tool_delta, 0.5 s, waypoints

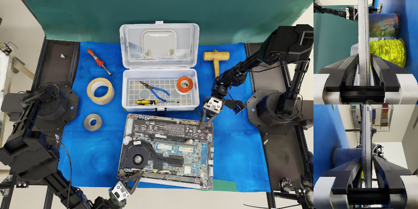R 175 722 164, -44 2 -90, -1 -100 -1, 15. L -61 727 -11, 74 1 67, -2 100 1, 15. Camera 818, 0 94 33, 100 0 0

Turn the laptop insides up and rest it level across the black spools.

R499496498498500500485 L500499503501498499485
